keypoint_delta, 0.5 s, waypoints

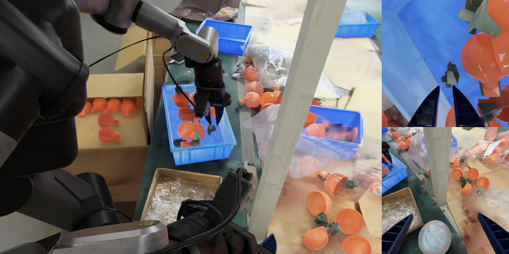R 91 515 318, 51 59 63, 78 0 -62, 102. L 80 734 846, 13 99 -9, -94 15 29, 19. Camera 774, 0 67 74, 100 0 0

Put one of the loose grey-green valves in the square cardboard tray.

L500517499505499498496501501
